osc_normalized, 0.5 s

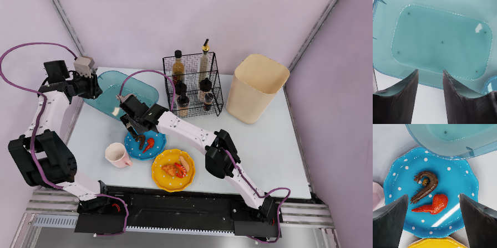R 307 194 120, 45 45 -77, 70 -72 0, 66. L 431 386 206, 78 -20 -59, -24 -97 1, 30. Camera -114 -8 864, 51 0 -86, 4 -100 2

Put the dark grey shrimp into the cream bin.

[-0.004, -0.001, -0.015, -0.005, 0.004, 0.006, -0.57, 0.000, 0.000, 0.000, 0.000, 0.000, 0.000, 0.31]
